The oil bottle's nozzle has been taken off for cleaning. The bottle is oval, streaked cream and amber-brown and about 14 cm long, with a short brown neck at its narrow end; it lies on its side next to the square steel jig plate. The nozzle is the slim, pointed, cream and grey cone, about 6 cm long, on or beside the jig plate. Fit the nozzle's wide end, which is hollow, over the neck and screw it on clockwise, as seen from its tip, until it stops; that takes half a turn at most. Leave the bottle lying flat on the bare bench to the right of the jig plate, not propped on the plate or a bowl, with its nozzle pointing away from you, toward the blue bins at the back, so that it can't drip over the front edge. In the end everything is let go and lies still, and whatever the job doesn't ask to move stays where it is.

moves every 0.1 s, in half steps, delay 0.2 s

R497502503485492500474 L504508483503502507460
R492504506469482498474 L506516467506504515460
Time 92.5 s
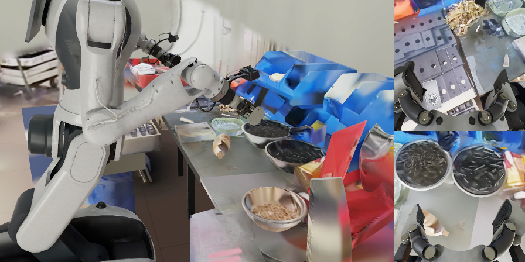C522 R547600528574560530538498408121e433592486 L478592686582556488486499401121e373578641

R489504511455472497485 L510522451509506518460e478482515
R487504512446466496500 L511526443511506521461e475478523
R486504514438458497500 L510532435511510526473
R484506513433454500500 L511532433511512528487
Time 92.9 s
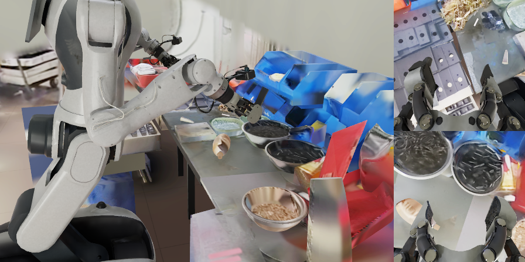C522 R545602530570567523554472421095e439591480 L480597678574567490485502401063e372577643

R486506512434450501500 L514532434513512527500
R486506514436448502500 L518530432513512525500e511478554
R486506514438446506500 L517530430511510526500e519470568
R486508514439446510500 L511532433511512528500
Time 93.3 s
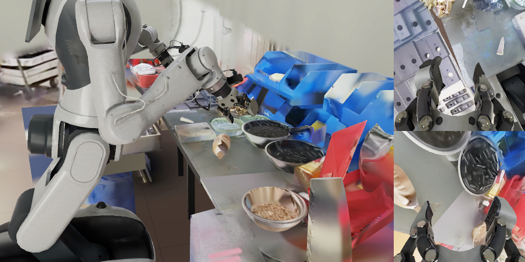C522 R541604532562577512576444466095e455582471 L483604665558581492478506403050e375575649

R499504483431444505500 L514532434509514527500
R499502483430440507500e643322480 L516532435508514525500e562482557
R499500487434436512500e613350516 L515534437509512527500e571478557
R500498496437434515500e590376539 L511538442510514529500
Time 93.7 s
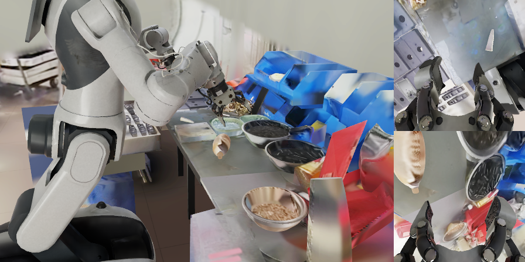C522 R535608537550586503584450521095e482558462 L485611652540591494470507405050e384572659

R502498506446438516500 L515536442508512525500
R495500515452438520500 L516536444508510525500e598450559
R491506515456436525500 L511534454508512525500e597444553
R491506515459436526500 L512530465508512520500
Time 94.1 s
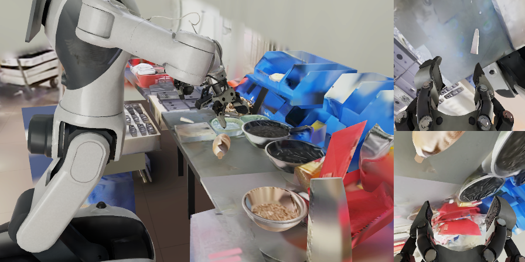C522 R532610537538591487566483574095e498536470 L487619639521598496462504408050e400567668

R487510516460438529500e539270648 L511530469507510517500
R503498501455430527500e507254696 L509530470505508517500e571476505
R509494490448420532500e477296706 L506530478502506516500e561480501
R504498479443412541500e455344707 L508528488503506514500
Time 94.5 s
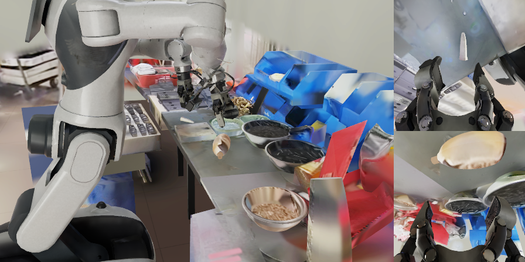C522 R526614544526595483533507594095e504516487 L488626631506600499455502411050e416561673

R502498473440402549500e443382703 L504518494503504507500
R498498468437394556500e434416702 L503506497
R496498463433386564500e435450689 Le514472514
R493496456430378572500e442484669 Le517466519
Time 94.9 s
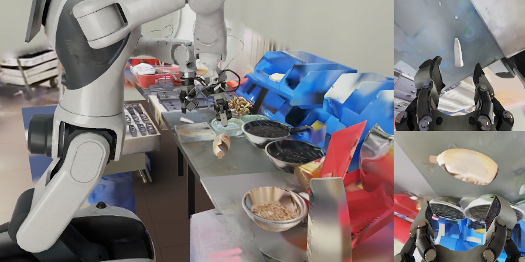C522 R524618549518597481495520598095e502499509 L489630630500600501453501412050e423559673

R493494451431374574500e458516639 L501498508
R494492448435376574500e471542607 L502498504
R500494452447394565500e488556572
R505502470465422551500e501560539 Le518464517
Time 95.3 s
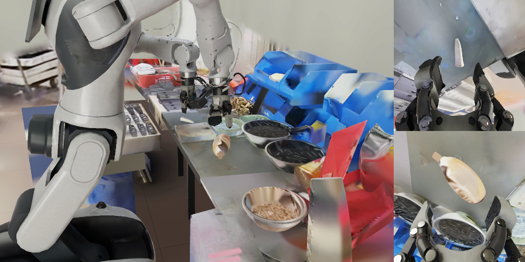C522 R521620549499594466432524569095e497499526 L489630630500600501453501412050e425555674

R503514497488458533500 Le520458518
R497516503496472528500 L502498510
R498512501496476521500
R498510501497480519500
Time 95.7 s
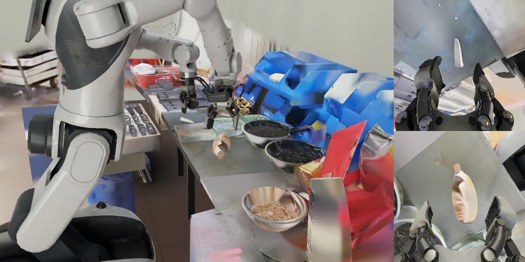C522 R521621545490585449405507531095e497508533 L489630630500600501452501412050e427552676

R500506500497490510500 Le513472510
Le511474511
L500498506
hold
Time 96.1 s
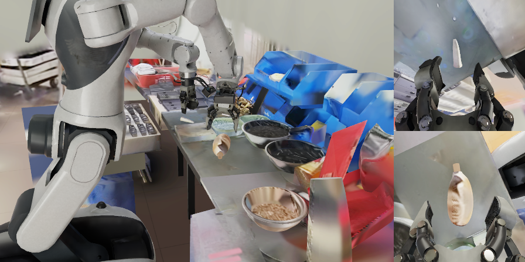C522 R521622545487584447403500522095e497512534 L489630630500600501452501412050e428550676

hold
hold
hold
hold
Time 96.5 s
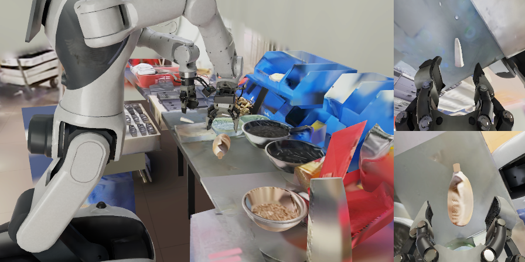C522 R521622545488584447402500522095e497512534 L489630630500600501453501412050e428549677

hold
hold
R501526502 L499520498
R500544504 L498536501
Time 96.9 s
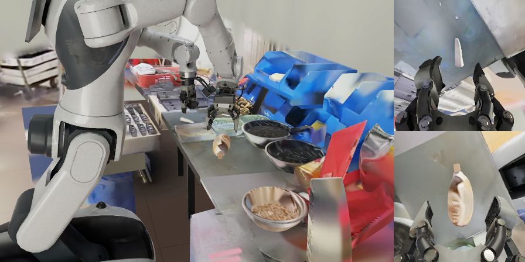C522 R521622545488584446402500522095e497513534 L489630630500600501453501412050e428549677

R495544504 L494536500499502503500
R497536503 L496528500
R501532502 L499524498e511492500
R499528503 L497524499e513490499
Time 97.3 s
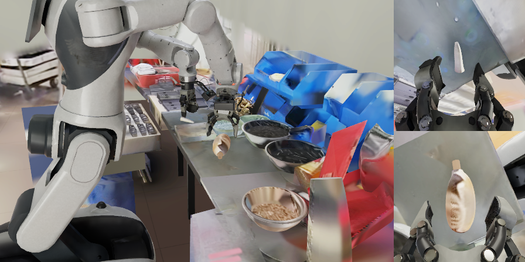C522 R521630545488583446403500522095e497519536 L489636630500600500452500412050e429550676

R499522503 L501516502
R498516501e505516491 L500510500
R498514501e506516489 L501510497
R496514502 L499512498
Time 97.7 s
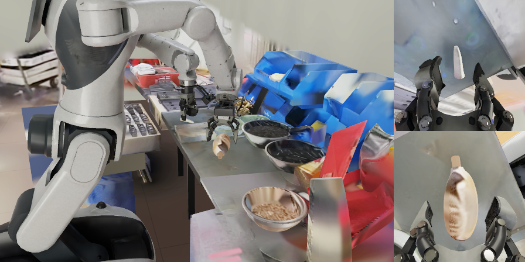C522 R522634545489583446402501521095e497523536 L489639630500600500452500412050e430549676

R498514501 L497514499
R498512501 L499514498e508494499
R498512501 L499512498e511492500
R500508500501498502460 L502506499502502499460
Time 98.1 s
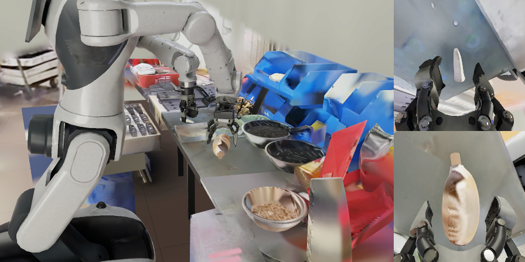C522 R521637546488583446403500522095e498526535 L488642630500600500452500412050e430550675

R500504500501498502460 L502502499502502499460
R501500502500500500460 L502500499500502500463
R501500502502500499460 L502500499500500500481
R501500502502500499460 L502500499500500500482
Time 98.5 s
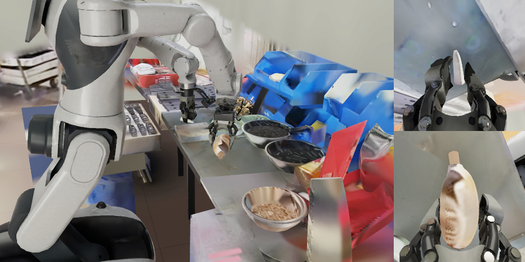C522 R521638545488583446402500522059e497527535 L488642630500600501451500413018e431549675

R500500500500500500460 L501500497500500500482
R500500500500500500460 L500500500500500500482
hold
hold
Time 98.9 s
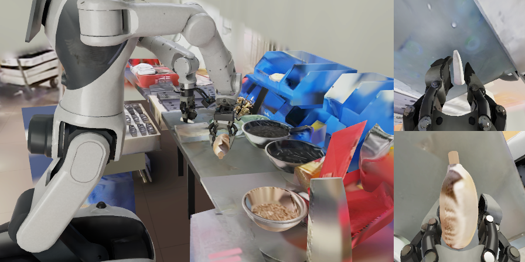C522 R521638546488583446402500521059e498525535 L489642630500600501451500413018e431548676

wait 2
R498478501502508495490 L506484504
R498456501503514490490 L509468507
R501454502508530482490 L518460506496492495490
R501466502511542474490 L520460502491486493490
R497464497512554471490 L523456499488484492490
R496458500515564468490 L528452495487482490490
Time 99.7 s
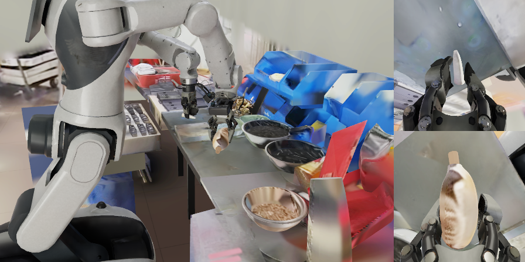C522 R521631546489588453410511542059e499516530 L491635631502600497456498410018e430546677

R496456500516570470490 L534448488485478491490
R496456500516572472490e516456413 L536446483484476492490
R494456500518572475490e516466403 L539446480483476490490
R488458503521574478490 L540448477483476490490
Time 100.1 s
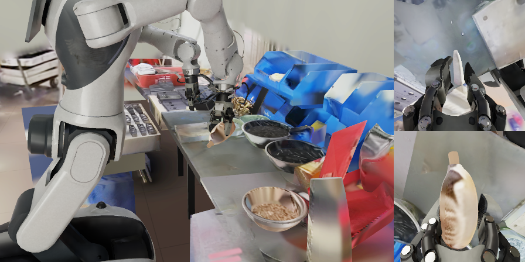C522 R521623546492594467447523581059e502506518 L498625628509599487471491405018e428544679

R490458502520576481490 L539450473482476492490
R488458503523576486490e497482408 L538452471480478493490
R486460503522576491490e487470427 L540454466480478493490
R495454498520580490490 L539454464481476495490
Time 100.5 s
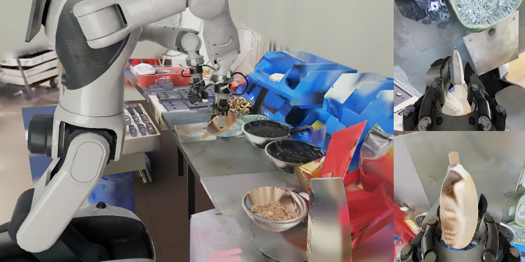C522 R518616547493599486501514599059e503502499 L506615623518596477487479403018e428544679

R494452496520586492490e476454441 L539456462479478496490
R491450499524590495490e470444448 L539456462479478496490
R496450495521590498490e467450446 L539458462477478497490
R495454493520584502490 L540458460477480497490
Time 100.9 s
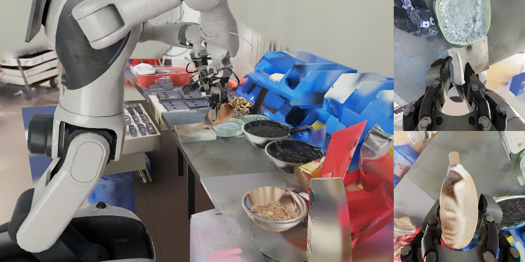C522 R517608548495600505555499583059e500495487 L514605616526591467503465406018e429546678

R493458499522576506490 L538460461478478498490
R492458501521574509490 L536460457476478499490
R494458502522576512490 L536462455476480499490
R493458503524574516490e471520419 L536462455476480499490
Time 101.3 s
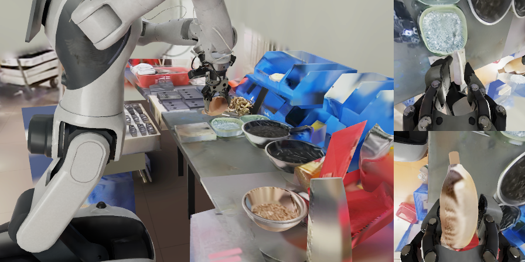C522 R515599548499598522593493536059e494490475 L522596608533584456517449416018e432550675

R493458503525574520490e469534415 L532462452474482500490
R489456509529572523490 L532462452474482500490
R490458508528570525490 L530464451475482502490
R493456509527570530490 L527464450475484502490
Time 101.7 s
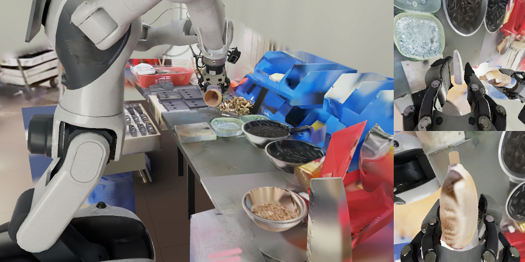C522 R514591549502592538598506481059e488494461 L529588599541575448528435429018e435555669

R494456511528568532490 L522468454476486504490
R495456513529568534490e462558438 L519472457477488503490
R495458513530562535490e465562445 L516476459479488502490
R493460514530558535490 L512478461482490503490
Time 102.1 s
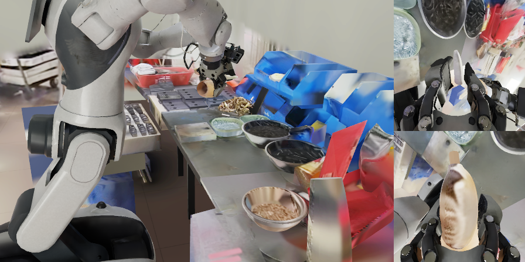C522 R512583550505585553572534439059e481500450 L534581590545566440536425445018e437561663

R496468512524550531490 L506480463484492502490
R496472512520540528490 L503482466486492502490
R497478510516532524490 L500486468486494503490e500512485
R499482509513526521490 L498484468488496503490e502508488
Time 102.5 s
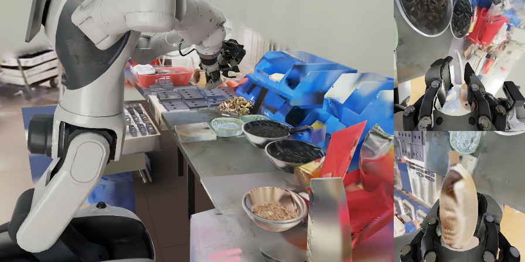C522 R510576553507576565535559427059e475509442 L537578583549560436541420457018e438566657

R500480515511518515490 L493488473
R500476522508512510490e505506502 L490488471
R502480532503506503490 L490492476
R505486539 L489494479
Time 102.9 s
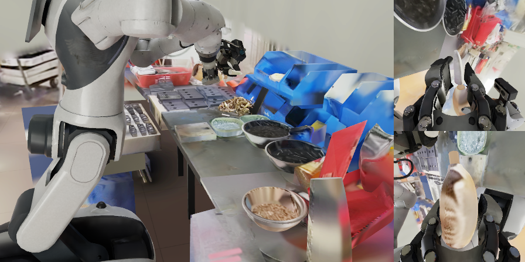C522 R510572556508571570516568429059e475510442 L536575578550557434543418462018e439568654

R504494524 L491496489
R504498509 L497500497
hold
R503498501
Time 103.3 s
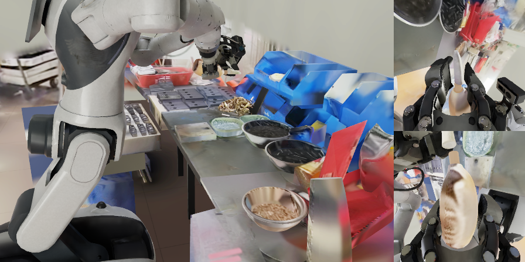C522 R510570561508571570516568429059e478509444 L535574575549557434543418462018e439567655

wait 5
L493502499
R500500500499498498490 L490506497
L487506495
L488502492e497492514
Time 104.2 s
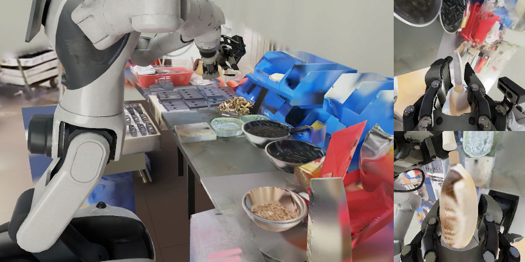C522 R511570561508571570516568429059e478509444 L534574575550557434543418461018e439567655

L487498490e498488516
L487496490
L487496488
L487496490
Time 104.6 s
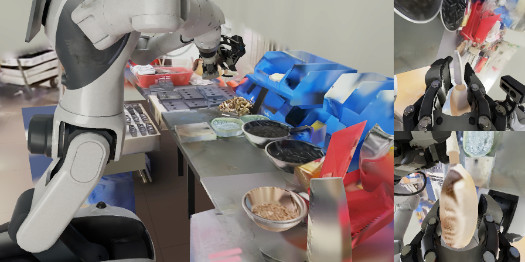C522 R510570561508571570517568429059e478509444 L531575573549557434543418461018e438566657

L487498490e500486515
L488498492e501482519
L491498495
L496500495
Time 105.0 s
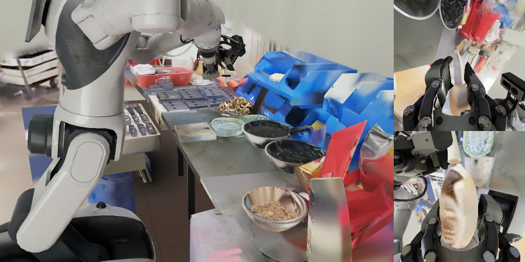C522 R510570561508571570517568429059e478509444 L530574572550557435543418462018e438565658

L498500496
L497500497
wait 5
R501498502513502510490 L498498496488498492490
R501496502525506520490 L498498496478496483490
R496498500530508526490 L491504495475496482490
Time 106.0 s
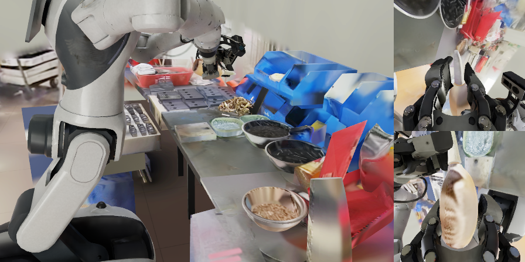C522 R511570561507569572516570431059e477510443 L530573572552553433541416465018e436565660

R496498500530508526490 L491504495476494484490e453516511
R496500500530508526490 L491504495476494484490e457516507
R497500499528508527490 L491506493478496483490
R497500499528508527490 L491506493478496483490
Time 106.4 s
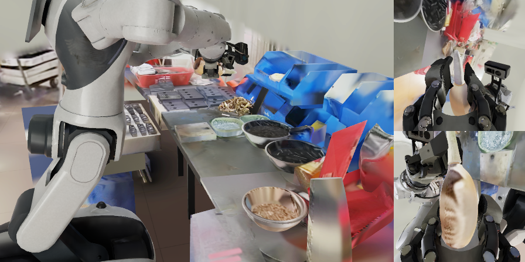C522 R511569562501552585498585448059e474515440 L530572572562532428528406483018e427569661

R497500499530508525490 L493506494476496484490
R497502499528508525490 L493508494476496484490
R499500498528508525490 L493508494476494484490
R499500498530508525490 L496508495476494484490
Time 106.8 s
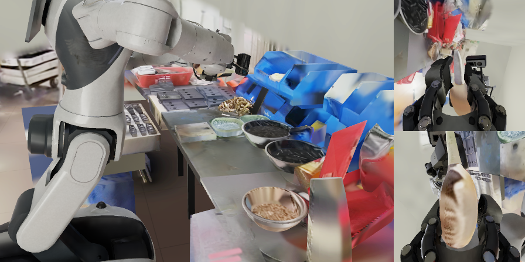C522 R511568562499533594480592468059e473519439 L529572572568509427515401501018e419573659

R499502498528508527490 L496510495478496483490
R499502498528508527490 L498512494478494483490
R501502497528508525490e509526505 L498512496478494483490e484530455
R499504498528508525490e509528507 L498512494479496485490
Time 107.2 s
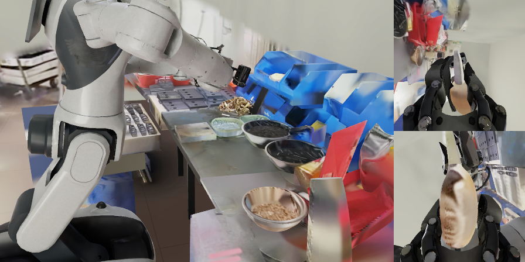C522 R511566562500511599462592490059e474523440 L529571572571486431499402519018e415578653

R502500499530508525490 L498508496476494484490
R502500499530508525490 L498508496478494483490
R502502499528508525490 L500510496478494483490
R502500499530508525490 L500510496478494483490
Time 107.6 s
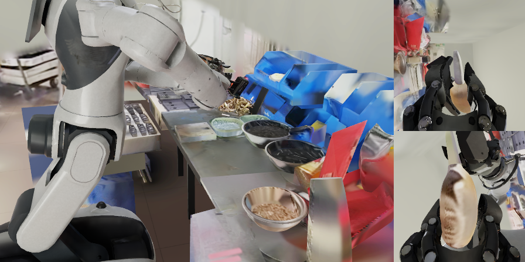C522 R511566562506490599446584511059e477527442 L529571572571465439485408536018e414583644

R502500499530508525490 L500510496478494483490
R502500499530508525490 L500508496478494483490
R502498499530508525490 L502506495478494483490
R500500500517504515490 L502506495487498490490e512508450
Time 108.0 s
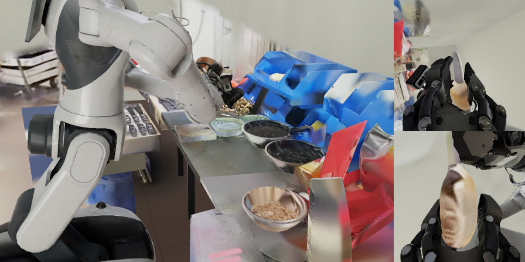C522 R512565561515471595434568531059e480532445 L528571572567445450470419550017e416586635

R498502501504500505490 L504506494e500504474
L500500496
R496498502 L500500496
R496496502 L500500496
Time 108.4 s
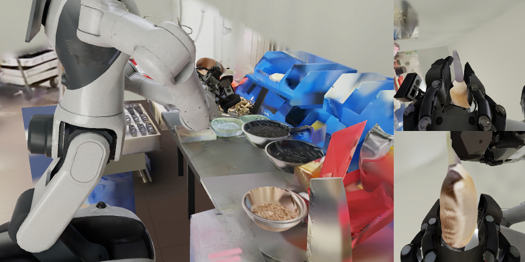C522 R512566561519466592431562537059e482535447 L529572572565439454467423555017e418587628

R496496502 L500500496
R496498502 L498500496
R496498502 L498500496
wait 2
L499500498500500500529
L499500498500500500529
L500500500500500500522
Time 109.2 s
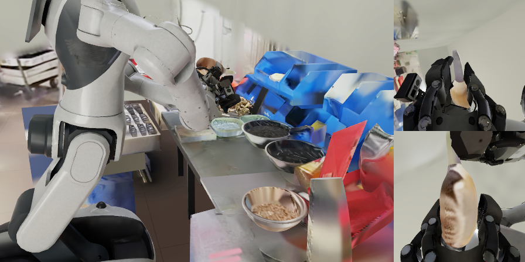C522 R512565561519466592430561537059e482535447 L528572571565439454466423554022e418587628

L503502507500498500506
L502502506
L502502506
L502502504
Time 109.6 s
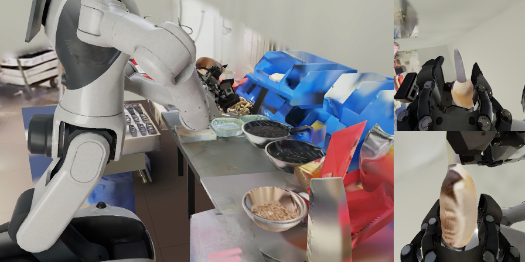C522 R512565561519465592430561537059e480534446 L528572571564439454466423554044e416587630

R506504482491508493490 L484514524507500506500
R508508466482516488490 L466528542511502511500
R509518459471524482490 L454530567523506519500
R508528462463528478490 L453522580534508529500e409474600
R507536469460528476490 L452508593540508529500e411454610
R505542474454528473490 L452502593539510527500
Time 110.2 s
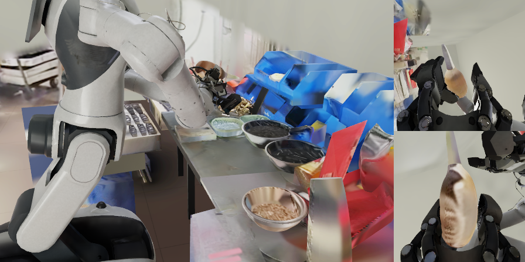C522 R513570555529482594444577532059e473531440 L521578583570458442482411542044e406583644

R502546480453524474490 L459498588537510526500
R502546484453520476490 L463496584534510525500
R502546488451518477490 L472496568530508520500
R499548492450516477490 L477496555526508515500
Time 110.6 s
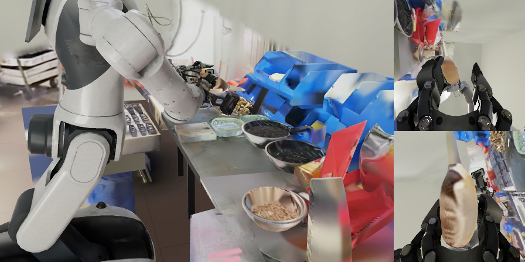C522 R514581551544509589466594508059e465528435 L513579601571491430504402517044e394571664

R498546494449510480490 L487496525512504508500
R496548495447506481490 L497496508e494496502
R496546500447504481490 L497500497
R493548503446502483490e542516524
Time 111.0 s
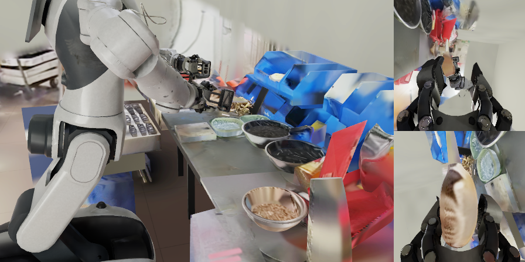C522 R515593548556534576480594472059e465529435 L510579608569503428511401506044e391562672

R492548506445496486490e552520531 L498500496
R490550506446496490490 L498500496
R492550508444494491490 L498500496
R492548512445488492490
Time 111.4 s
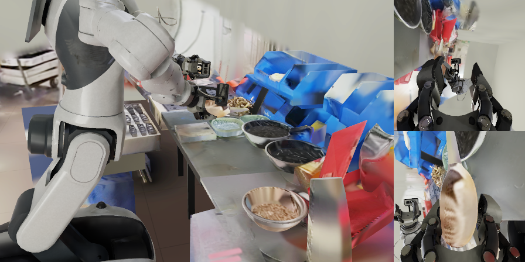C522 R515604546562557555489575435059e475531442 L510579608569503428511401506044e390562672

R495548513444486495490
R496550510443486498490
R497548514444484499490e563528591
R498548512444484501490e557524596
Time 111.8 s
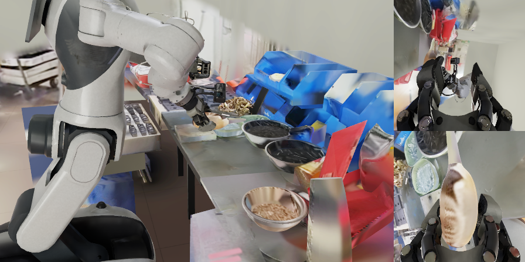C522 R513616545560574530496540408059e490534456 L510579608569503428511401507044e390562672

R498548512450484505490
R499546513455484506490
R503554512475490502490
R505560511493494499490e518500560
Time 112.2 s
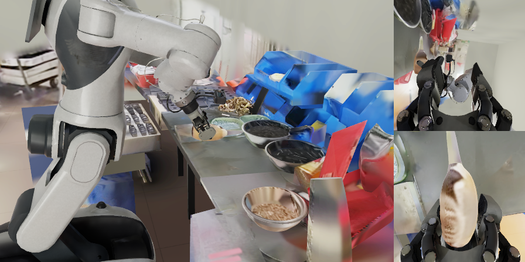C522 R512626545554584505505503400059e499537473 L510579608569503428511401507044e390562672

R497556499e512498545
R501540497
R504518500
R499508498e503496514
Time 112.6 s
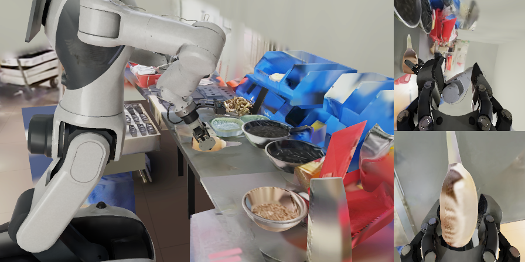C522 R513636547555584504507500400059e503537484 L510579608569503428511401507044e390562672

Re505492511
hold
hold
hold
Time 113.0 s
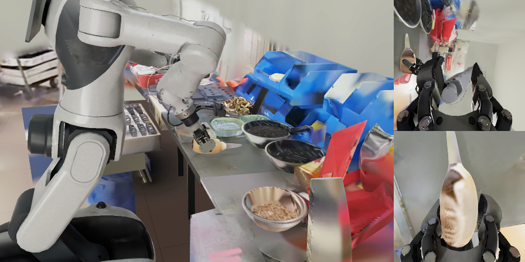C522 R513637547554584504507500400059e504537486 L510579608569503428511401507044e390562672

hold
R502500499500500500537
R502500499500500500537
R500500500499500498531
R500502500500500500511
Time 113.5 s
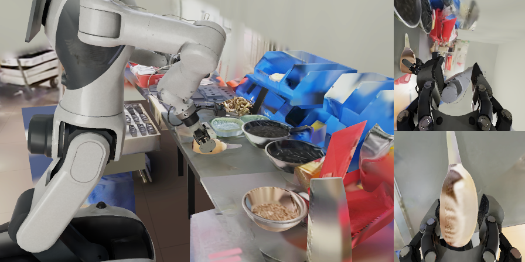C522 R513637547554584504507500400084e504537486 L510579608569503428511401507044e390562672

R497502499
hold
hold
hold
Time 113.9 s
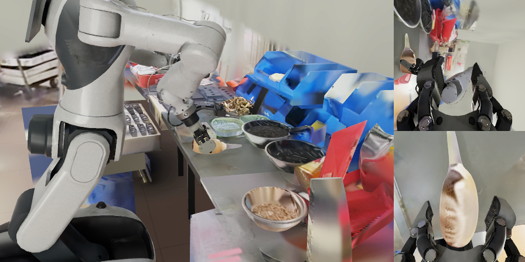C522 R513638547554584504507500400094e504537486 L510579608569503428511401507044e390562672

R498476501
R497452499
R496426502503500490500
R494412500501500482500e510444513
R484410502501498482500e513436527
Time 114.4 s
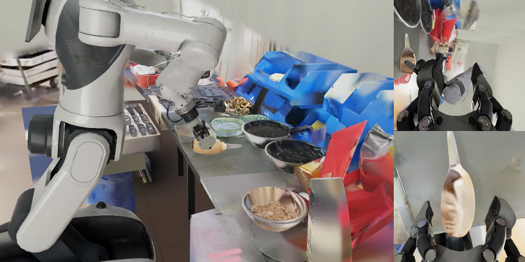C522 R513629546557582503507499400094e504532485 L510579608569503428511401507044e390562672

R489406505502496480500
R484412504503498481500
R482418503501498482500e502384588
R492450506499494487500e501408575
